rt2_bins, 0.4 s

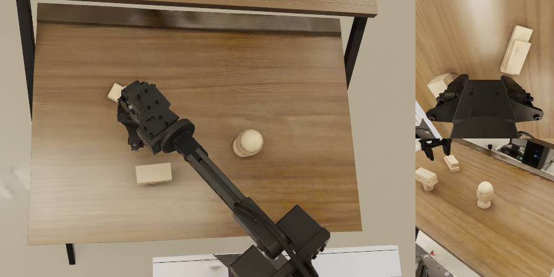R 316 216 78, 0 -1 -100, 96 -26 0, 45. Camera 157 245 777, 18 -20 -96, -7 -98 19

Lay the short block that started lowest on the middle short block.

0 152 132 120 128 127 101 18
